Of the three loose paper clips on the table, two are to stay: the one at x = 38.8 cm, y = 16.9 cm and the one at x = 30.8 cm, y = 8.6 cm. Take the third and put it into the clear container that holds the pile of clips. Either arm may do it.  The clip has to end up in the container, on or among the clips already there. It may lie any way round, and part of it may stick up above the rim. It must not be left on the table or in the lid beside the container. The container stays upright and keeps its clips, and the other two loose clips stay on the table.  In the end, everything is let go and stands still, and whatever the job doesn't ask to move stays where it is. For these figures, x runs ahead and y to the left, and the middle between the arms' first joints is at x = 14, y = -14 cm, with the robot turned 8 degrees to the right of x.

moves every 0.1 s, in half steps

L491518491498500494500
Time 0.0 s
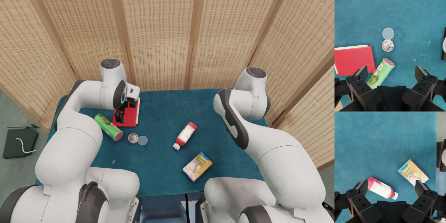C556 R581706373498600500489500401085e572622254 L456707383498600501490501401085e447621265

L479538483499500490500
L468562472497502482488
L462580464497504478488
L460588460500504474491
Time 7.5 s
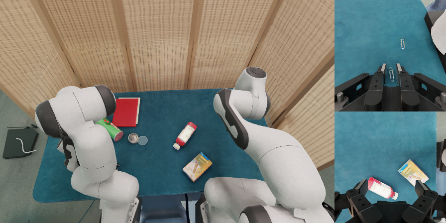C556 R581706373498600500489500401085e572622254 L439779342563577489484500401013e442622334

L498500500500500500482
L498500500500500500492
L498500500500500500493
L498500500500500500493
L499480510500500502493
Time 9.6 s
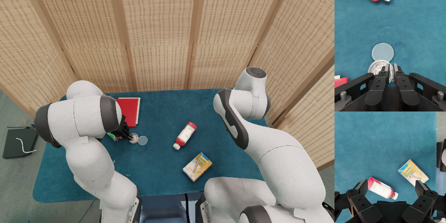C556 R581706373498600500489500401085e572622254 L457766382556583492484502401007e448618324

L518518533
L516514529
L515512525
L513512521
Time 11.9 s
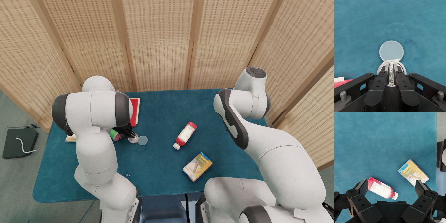C556 R581706373498600500489500401085e572622254 L459771387553584492484500401007e454621332

L502498498498500500515
L502498498498500500515
L502498498498500500515
L500498498500500500505
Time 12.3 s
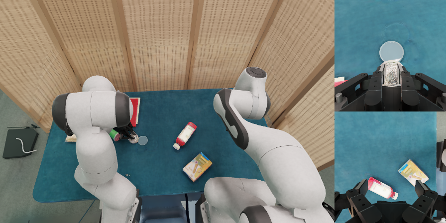C556 R581706373498600500489500401085e572622254 L460771387553584491484500401022e454621332

L494482500500502498513
L488466501500502498513
L472438504500500498539
L459414508502500498529
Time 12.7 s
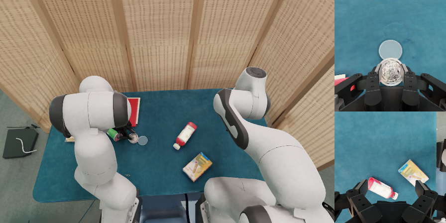C556 R581706373498600500489500401085e572622254 L457768388552585489483498401038e452620329

L445400511504498496540
L437394510504498496540
L439410508504498494533
L448428505504498496524
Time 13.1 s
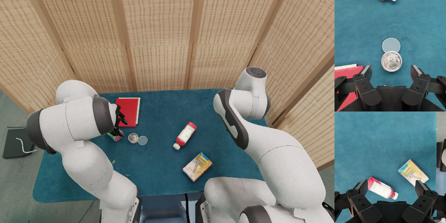C556 R581706373498600500489500401085e572622254 L448755390553584490484499401074e444616319

L468454500502498496515
L484474497502500498506
L494488496
L496494496
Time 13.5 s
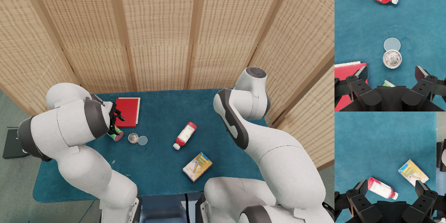C556 R581706373498600500489500401085e572622254 L445751390554584492484500401085e441616315

L496494496
L496494496
L496494496
L498494498
L500494498
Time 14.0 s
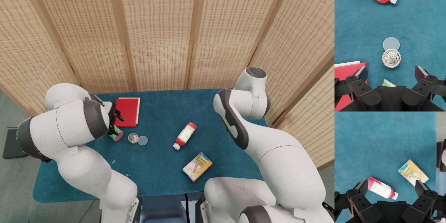C556 R581706373498600500489500401085e572622254 L445751390554584491484500401085e441616314

hold
hold
hold
L502504496
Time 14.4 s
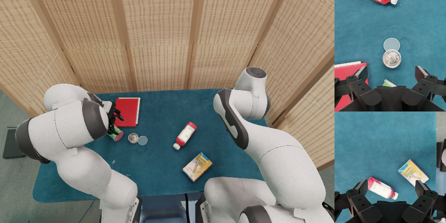C556 R581706373498600500489500401085e572622254 L445750390554584492484500401085e440616314

L500504496
L500504498
hold
hold
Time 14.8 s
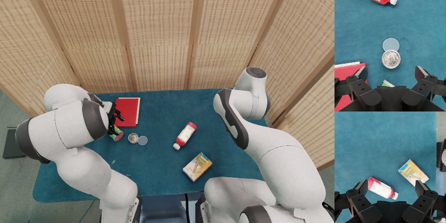C556 R581706373498600500489500401085e572622254 L445750390554584491484500401085e440616314

hold
hold
hold
hold
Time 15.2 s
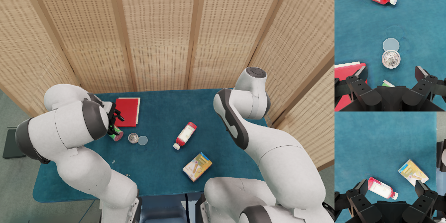C556 R581706373498600500489500401085e572622254 L445750390554584491484500401085e440616314

hold
hold
hold
hold
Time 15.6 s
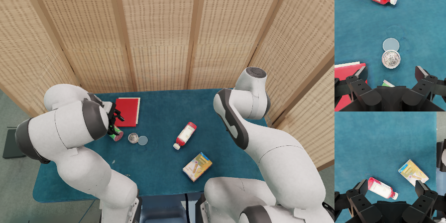C556 R581706373498600500489500401085e572622254 L445750390554584491484500401085e440616314

hold
hold
hold
hold
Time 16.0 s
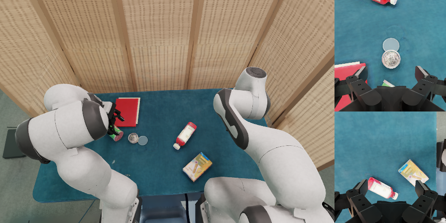C556 R581706373498600500489500401085e572622254 L445750390554584491484500401085e440616314

done
